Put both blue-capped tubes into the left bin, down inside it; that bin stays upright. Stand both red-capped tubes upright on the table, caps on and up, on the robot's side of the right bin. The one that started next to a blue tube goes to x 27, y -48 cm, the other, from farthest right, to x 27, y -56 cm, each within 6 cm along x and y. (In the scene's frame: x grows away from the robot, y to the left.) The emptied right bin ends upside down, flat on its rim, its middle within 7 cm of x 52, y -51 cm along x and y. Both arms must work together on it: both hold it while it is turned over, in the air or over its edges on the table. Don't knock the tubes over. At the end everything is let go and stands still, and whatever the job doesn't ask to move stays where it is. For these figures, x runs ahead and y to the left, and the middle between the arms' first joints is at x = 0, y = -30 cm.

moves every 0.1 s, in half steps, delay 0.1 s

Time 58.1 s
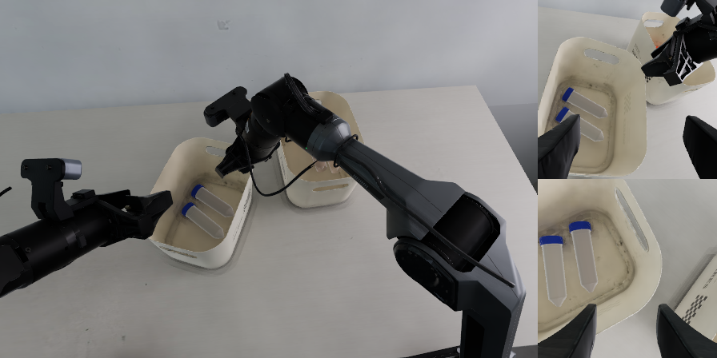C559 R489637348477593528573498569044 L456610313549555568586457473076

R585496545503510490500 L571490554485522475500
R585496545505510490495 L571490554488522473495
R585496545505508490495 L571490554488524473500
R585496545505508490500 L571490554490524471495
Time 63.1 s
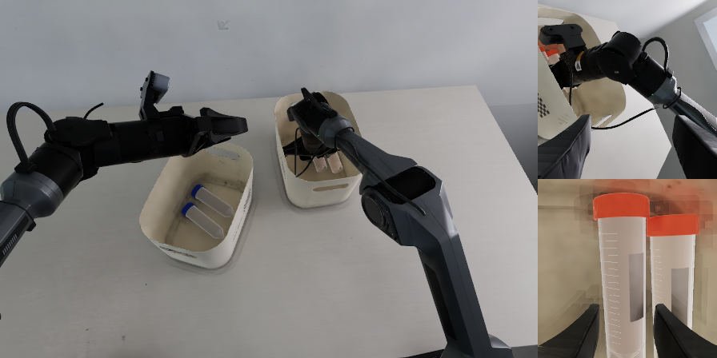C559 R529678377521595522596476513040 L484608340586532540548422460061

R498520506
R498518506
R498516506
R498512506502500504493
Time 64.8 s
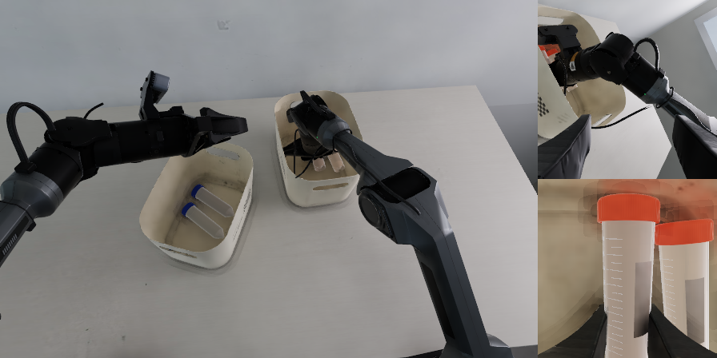C559 R528681378520595523597477512027 L484608340586532540548422460061

R500508498
R500508496
R500508496
R500506498
R500506498
R500482498 L504500502
R500460496 L510504505
R502432496502498500490 L514504507498502500500
R502406494506498500490 L517506509
R502386496512496503490 L517508511
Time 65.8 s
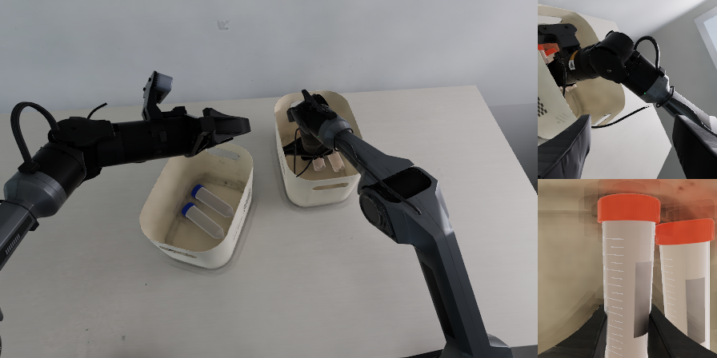C559 R528679378518596523597478513027 L486608340586532540548422460061

R502370494518494503490 L519508511
R502368494520492505490 L519508513
R502374494522490505490 L519506513
R500372500522488503490 L517506515
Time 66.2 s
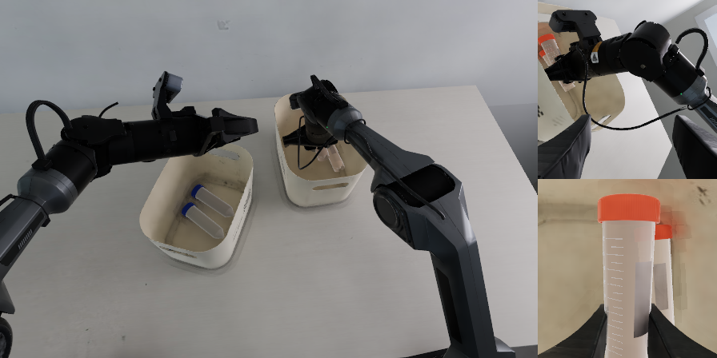C559 R528664377515594530597481514027 L489610341586533539548422460061

R500370504522486501490 L517504515
R500374506520486501490 L517504515
R504372502522478503490 L521506515498500500500
R508368498524472505490 L523506515
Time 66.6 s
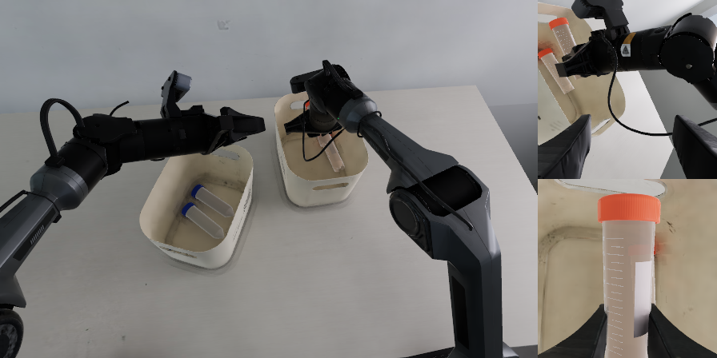C559 R528651378510592539596481520027 L491611343586533539548422460061

R508390496520476505490 L517506513
R513410487515472511490 L519508513
R515428477513464515490 L521510513
R516434467513456517490 L525510516
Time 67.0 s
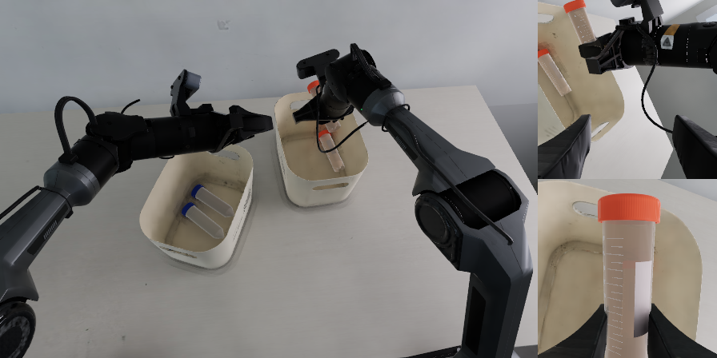C559 R530640377498589545593485534027 L495612345586533539548422460061

R512430463517452519490 L527510516
R505434456521452519490 L527510518
R499438450525452518490 L527510518
R493446443527452518490 L525510518
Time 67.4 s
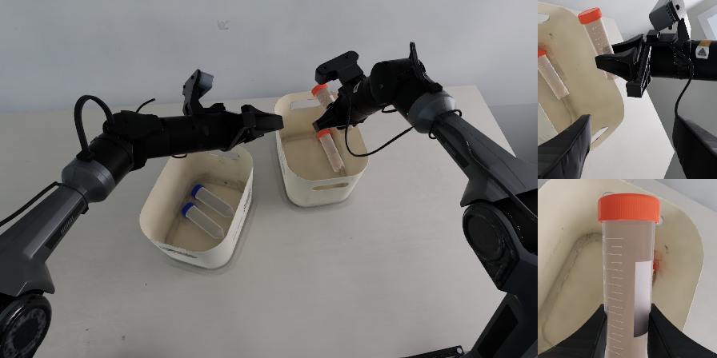C559 R533636371477585547583493555027 L499613347586533539548422460061

R488450439529452516490 L527510518
R484456437529456514490 L525510516
R479458443529460512490 L523510515
R479462451527466512490 L517508513
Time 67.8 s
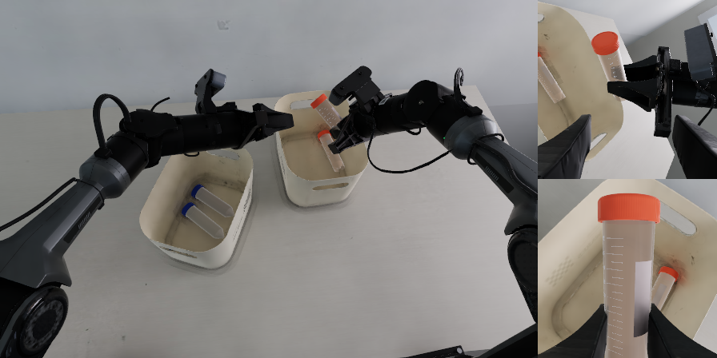C559 R532635361458577548569493572027 L503615348586533538548422460061

R480462459523472509490 L513506511500498500500
R482462467522478507490 L511506509
R482462471520482507490 L509506509
R481464475518484505490 L509504509
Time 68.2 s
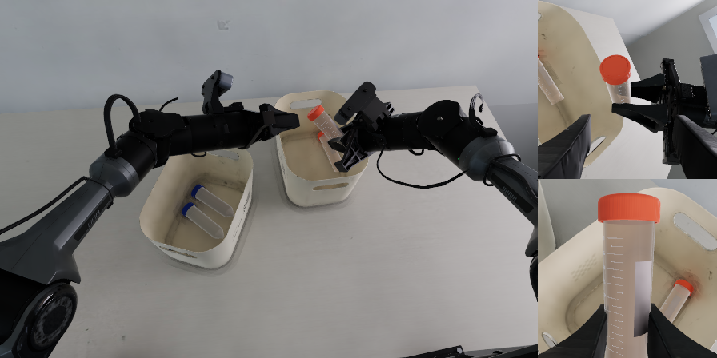C559 R530635356450571549562490578027 L505616349586533539548422460061

R483464477516484505490 L508502508
R483464477516486505490 L508500508
R483466477514486505490 L508500506
R483466479514486505490 L506502506
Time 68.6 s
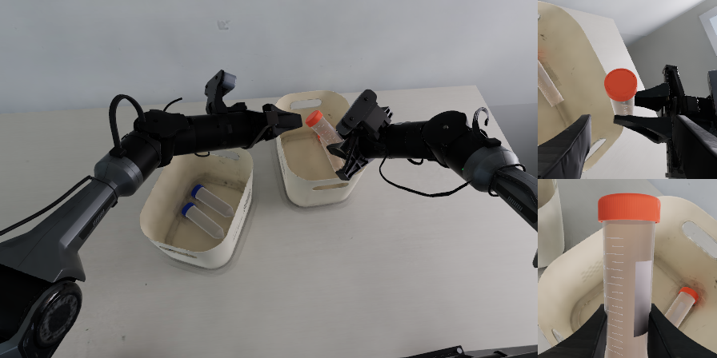C559 R529635353446568549558487581027 L506616350586533539548422460061

R485464485512490505490 L504502506
R487464489510492505490 L502500506
R489464491508492502490 L502500504
R489464491508492502490 L502500504
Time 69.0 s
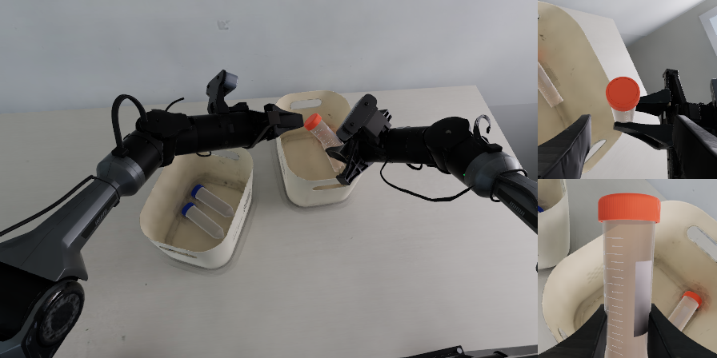C559 R528635352444567550557487581027 L507617350586533539548422460061

R491464491508494502490
R489464491508492502490
R490470493506494502490
R492480496504496502490
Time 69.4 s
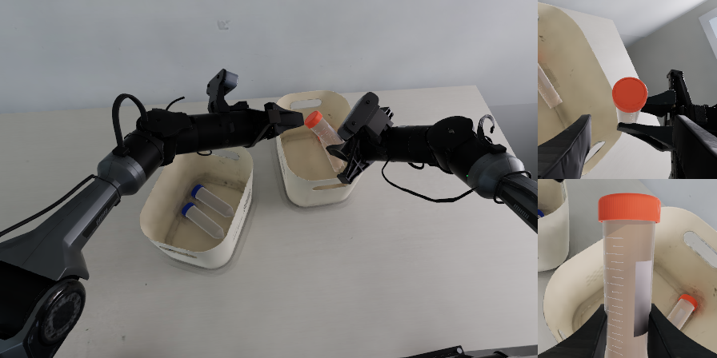C559 R528632352444565551556484581027 L507616350586533539548422460061

R492486498
R494492498
R496496500
hold
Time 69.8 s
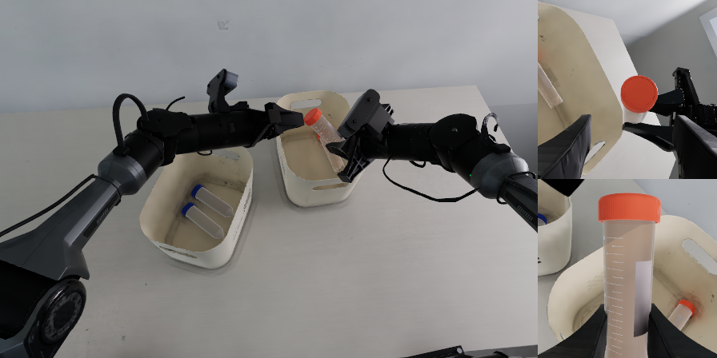C559 R528630352443564551555484582027 L507617350586533539548422460061

hold
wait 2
L512500505
L523502511
L539504516502498500495
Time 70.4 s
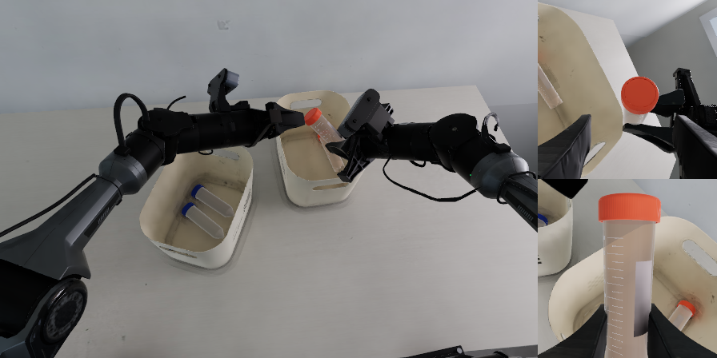C559 R528630352443564551555484582027 L509617351586533539548422460061

L545506519502498500495
L543506519
L535506516500500500494
L525506514500500500494
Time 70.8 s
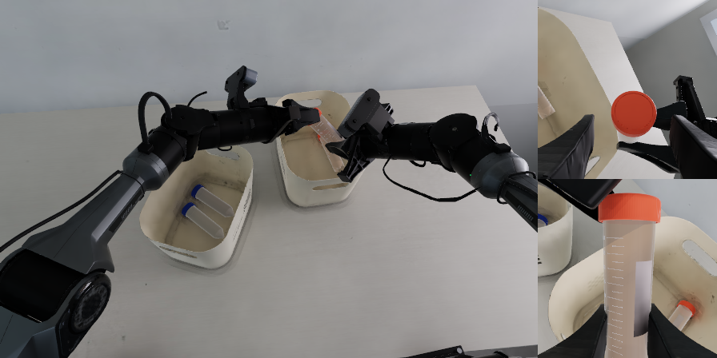C559 R528630352443564551555484582027 L516618354586533540548422459055

L519508511
L515506509
L515506509
L515504509
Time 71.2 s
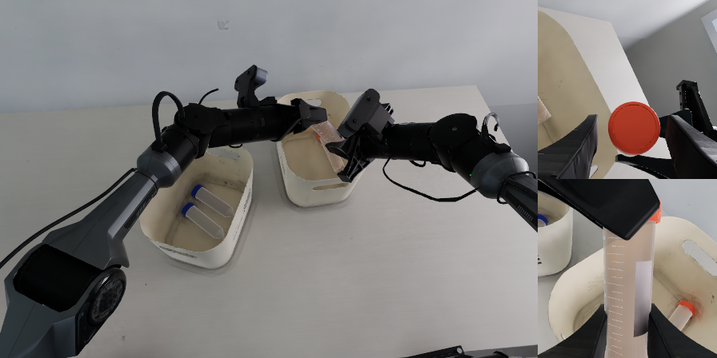C559 R528630352443564551555484582027 L519619356586533539548422459052

L516504507
L510502505500500500491
L504502502500500500491
L502500502500500500483
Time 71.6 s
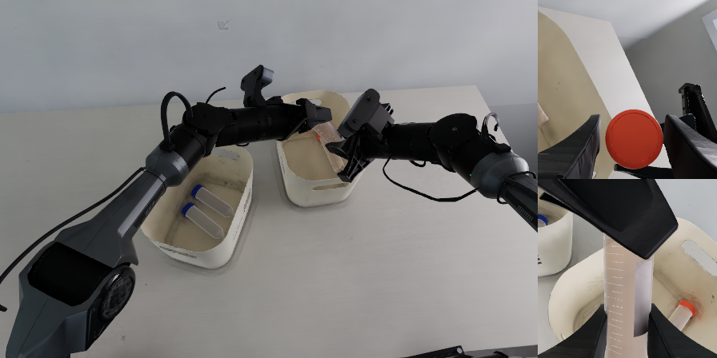C559 R528630352443564551555484582027 L521620357586533539548422459044

L500498502500498500487
L500498502500500500463
L502498500500500500466
L502498500500500500468
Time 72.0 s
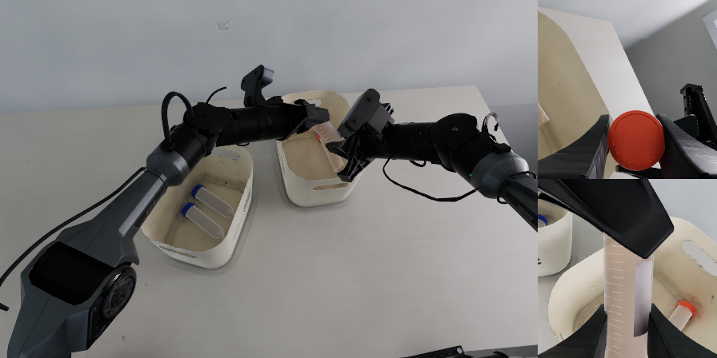C559 R528630352443564551555484582027 L521620357586533540549423459034

L502498500500500500468
L502498500500500500468
L500500500
R500502498500500500524
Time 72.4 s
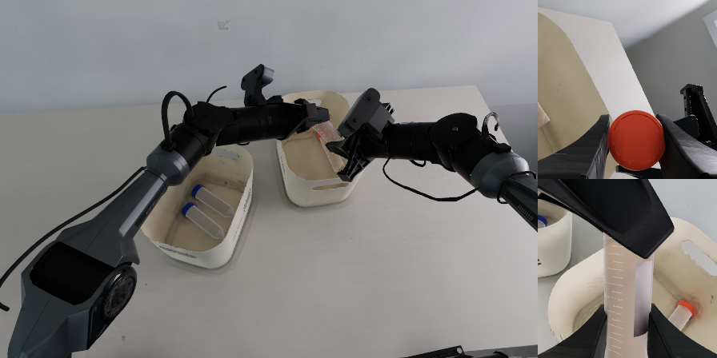C559 R528630352443564551555484582027 L521620357586533540549423459034

R500502498500500500524
R506496494500500500520
R513490489
R524476475
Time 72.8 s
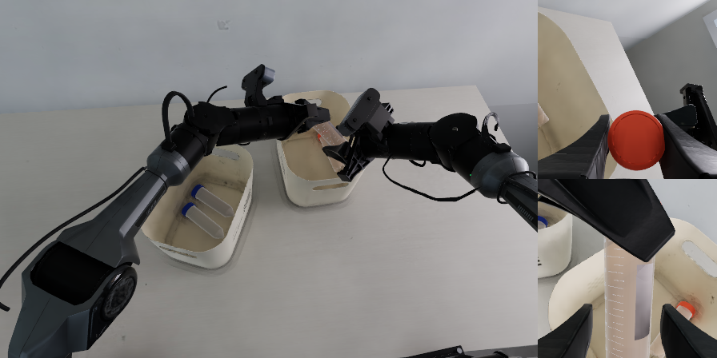C559 R528629352442564551555484582050 L521620357586533540549423459034

R538466466
R547462459 L499500484502504504490
R549462457 L500500468504506508490
R534478468 L503506442509514517490
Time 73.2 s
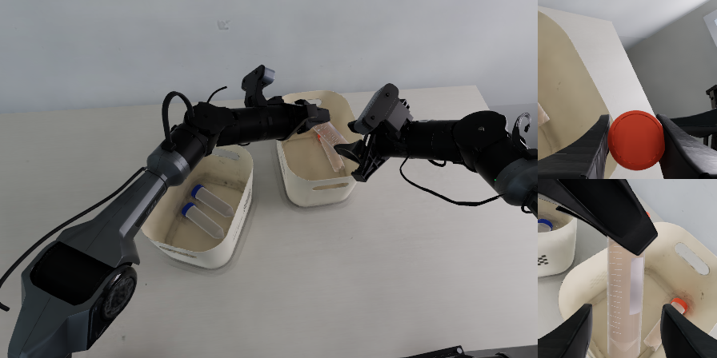C559 R533622347442562552555483582050 L521621356585535539549423460034

R519494479 L507504422515518521490
R509504491 L511512415520522527490
R506506494 L513520413524524530490
R509512509497496490496 L513532419528524532490
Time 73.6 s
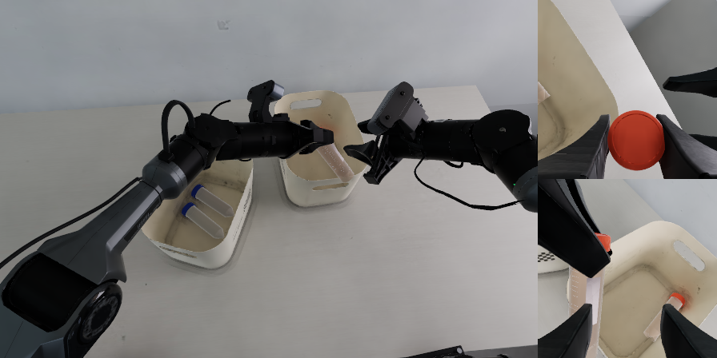C559 R535620345442563552555484582050 L523623343585542532553433449034

R511516523495492482500 L513538425530524532490
R513524547494486470488 L512544429530524532490
R512532565492482459490 L514544431532526532490
R512538571493482453485 L516546431532526530490
